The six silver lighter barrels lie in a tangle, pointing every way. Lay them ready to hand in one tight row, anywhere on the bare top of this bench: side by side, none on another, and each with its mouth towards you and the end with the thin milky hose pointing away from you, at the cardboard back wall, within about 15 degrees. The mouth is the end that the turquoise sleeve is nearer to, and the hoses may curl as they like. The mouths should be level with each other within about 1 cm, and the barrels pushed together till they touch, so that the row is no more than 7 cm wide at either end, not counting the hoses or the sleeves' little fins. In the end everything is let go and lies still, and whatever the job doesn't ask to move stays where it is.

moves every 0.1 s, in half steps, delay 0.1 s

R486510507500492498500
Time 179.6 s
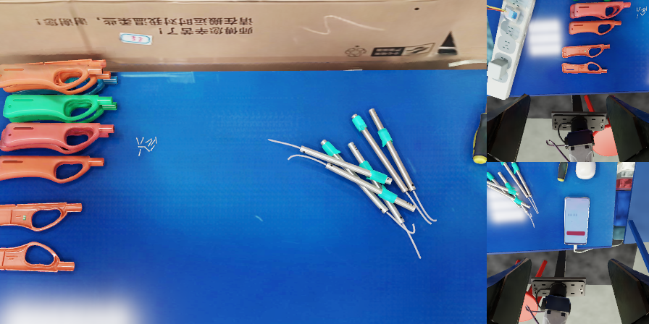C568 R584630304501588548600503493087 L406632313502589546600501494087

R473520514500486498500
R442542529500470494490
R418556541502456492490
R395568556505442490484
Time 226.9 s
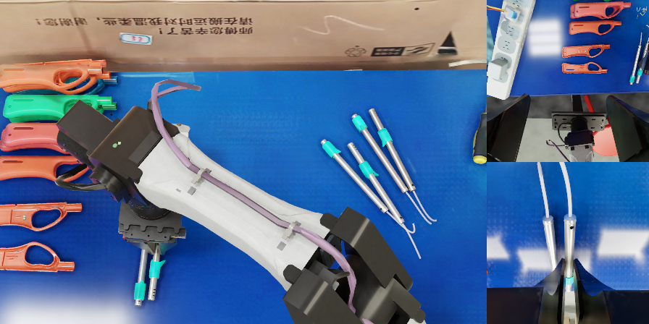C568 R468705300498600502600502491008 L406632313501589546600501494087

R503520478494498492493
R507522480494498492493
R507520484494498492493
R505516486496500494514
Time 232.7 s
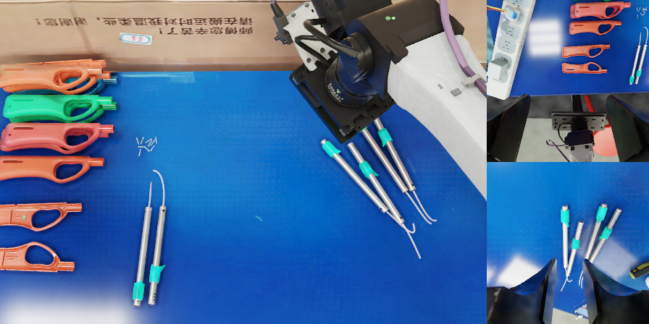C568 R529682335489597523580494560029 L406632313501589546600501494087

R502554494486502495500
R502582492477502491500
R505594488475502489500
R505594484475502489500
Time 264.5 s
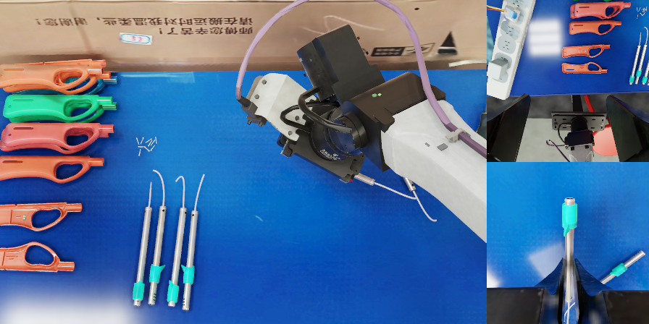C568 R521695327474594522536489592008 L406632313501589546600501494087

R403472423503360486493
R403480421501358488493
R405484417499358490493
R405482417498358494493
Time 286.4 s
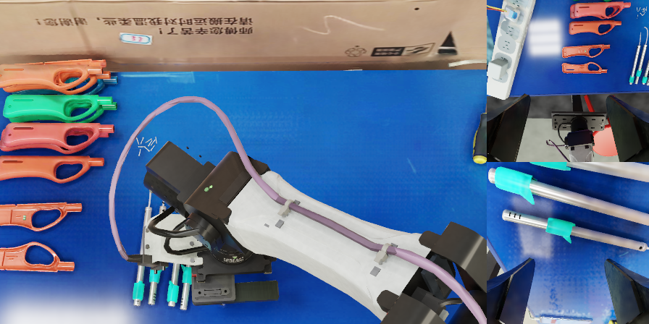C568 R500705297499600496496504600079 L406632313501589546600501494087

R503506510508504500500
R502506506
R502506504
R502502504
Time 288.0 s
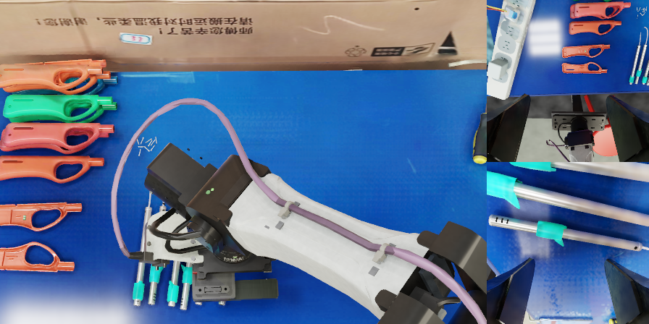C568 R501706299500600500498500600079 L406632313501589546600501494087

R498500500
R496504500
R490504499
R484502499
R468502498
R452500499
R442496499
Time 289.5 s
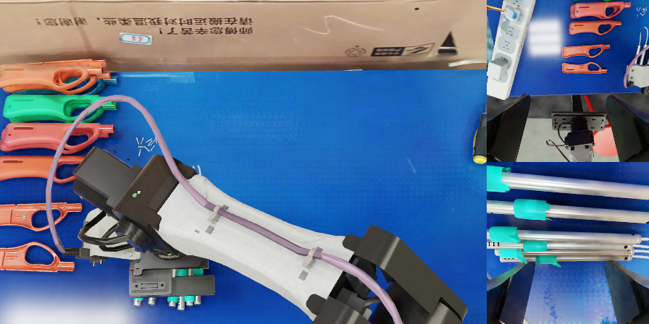C568 R480706300497600502498498600079 L406632313501589546600501494087

R463500484494500492500
R467500484494500492500
R473500482494500492500
R485500483494500492500
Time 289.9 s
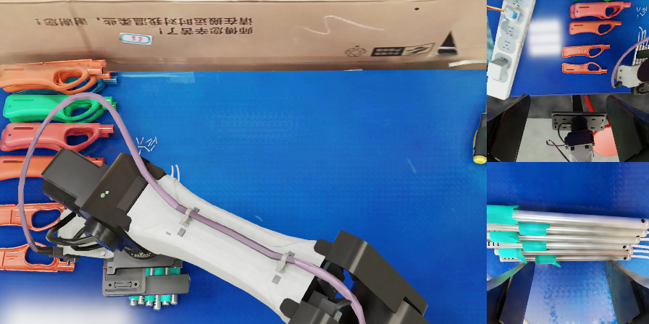C568 R473706301497600502498498600079 L406632313501589546600501494087

R493500484494500492500
R501500484494500492500
R503502486496500494500
R503502486496498494500
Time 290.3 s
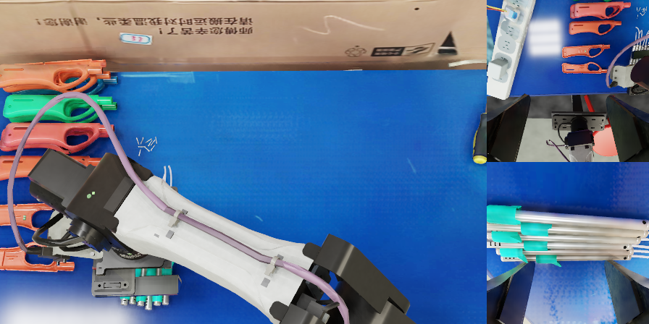C568 R471706300497600502499498600079 L406632313501589546600501494087

R503502486496498494500
R503502486496498494500
R503502486496498494500
R503502488496498494500
R503502488496498494500
R503502490496498496500
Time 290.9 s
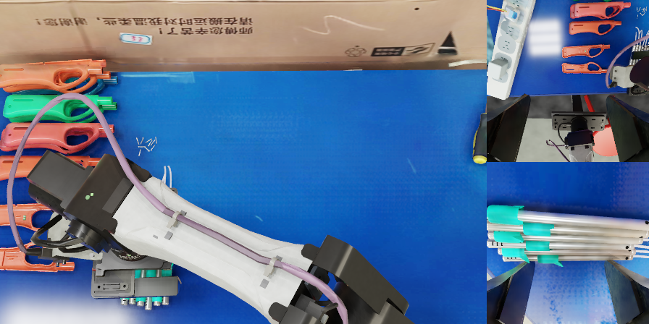C568 R471706300498600501499499600079 L406632313501589546600501494087

R504500492
R504500492
R504500492
R504500492
R504500492
R504500492
R504500492
R502500494
hold
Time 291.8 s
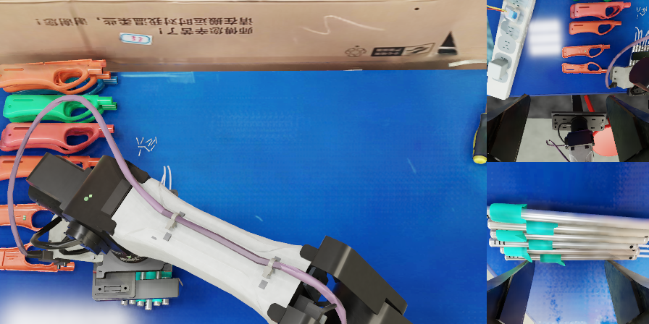C568 R471706299499600501499499600079 L406632313501589546600501494087

hold
hold
hold
R508496500
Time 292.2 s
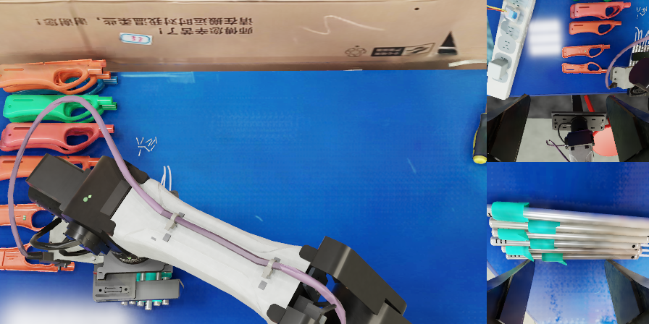C568 R471706299500600500499500600079 L406632313501589546600501494087

R516492499
R528478498
R532458502
R526426505
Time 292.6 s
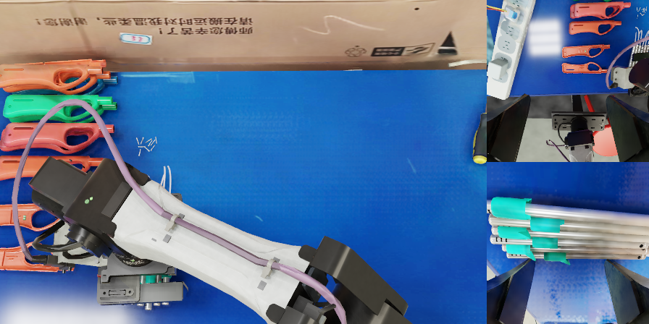C568 R474707298502600499498501600079 L406632313501589546600501494087

R518398507502500506500
R505356516504500542500
R489322525506502578500
R482332527505500594500
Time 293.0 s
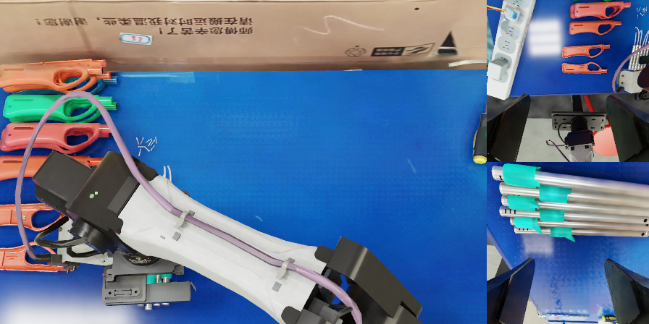C568 R477699297500600497499503600079 L406632313501589546600501494087

R456360537508498602500
R445434527506494572500
R451496515500490542500
R454508509499490526500
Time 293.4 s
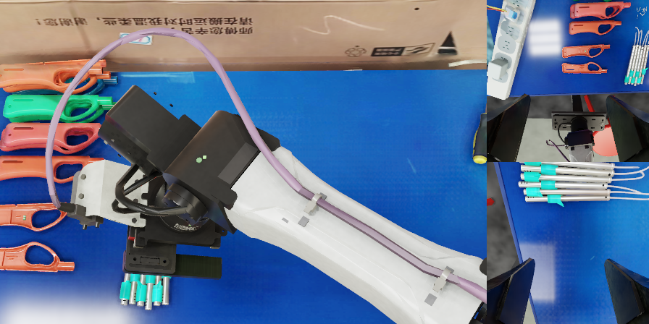C568 R479680300466594500503501600079 L406632313501589546600501494087

R466504506501492520500
R472502508501494516500
R478502507503494514500
R478502507503494514500
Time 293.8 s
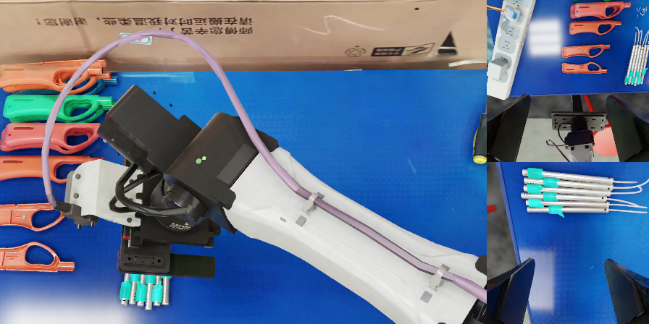C568 R476681300462593498501502600079 L406632313501589546600501494087

R478502507503494514500
R480502507503496512500
R480502505501496512500
R482502505501496512500
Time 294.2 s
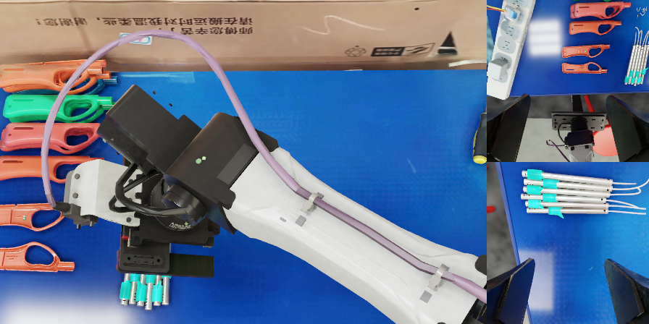C568 R476681301462592499501502600079 L406632313501589546600501494087

R482502505501496512500
R482500505503496512500
R482500505503496512500
R482500505503496512500
R482500507503496512500
R482500507503496512500
R482498507503496512500
R482496507503496512500
R484496505503496510500
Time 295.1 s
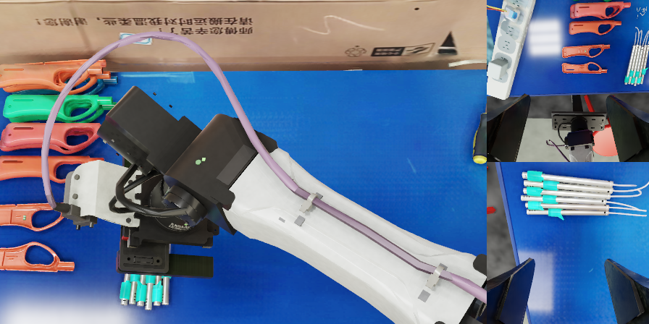C568 R476682301461592498500502600079 L406632313501589546600501494087

R486496505503496510500
R486496505503496510500
R486496505503496510500
R486496507503496510500
R486496507503496510500
R488494505502498508500
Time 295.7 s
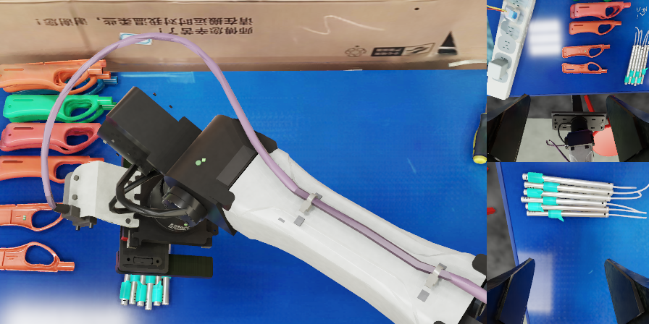C568 R475682301460592498500502600079 L406632313501589546600501494087

R490494505502498508500
R490496505500498508500
R490496505500498508500
R490494505502498508500
R492494506502498506500
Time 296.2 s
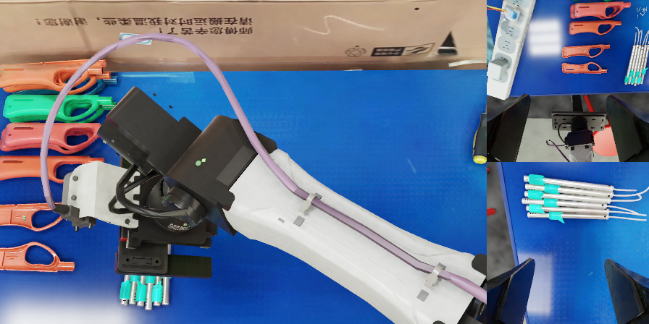C568 R475682300460591498499502600079 L406632313501589546600501494087

R492494506502500506500
R492494506502500506500
R492494506502500506500
R492494506502500506500
R492494506502500506500
R492494506502500506500
R494494506502500506500
R496494504
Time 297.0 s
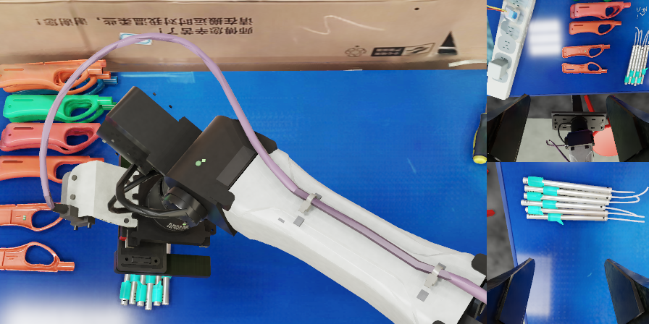C568 R474682301459591498499501600079 L406632313501589546600501494087

R498494500
R498494500
R498494500
R498492500
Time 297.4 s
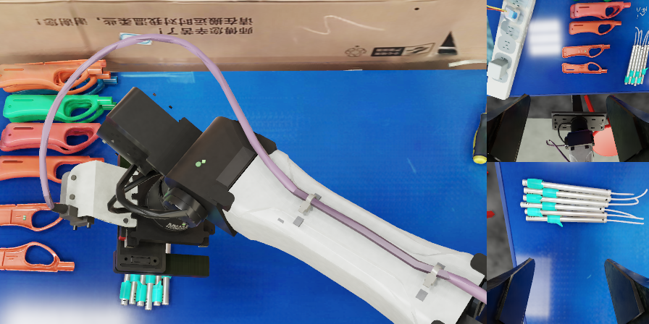C568 R474682301458591498499501600079 L406632313501589546600501494087

R498492500
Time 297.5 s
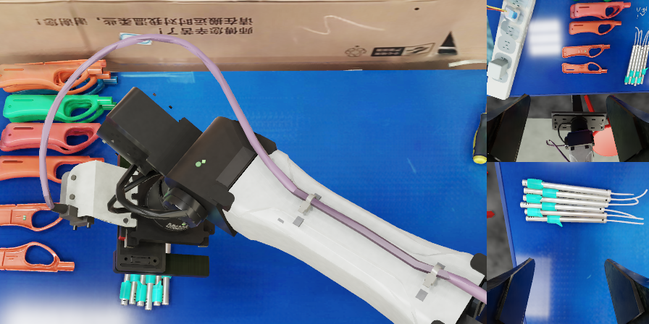C568 R474682301458591498499501600079 L406632313501589546600501494087

done
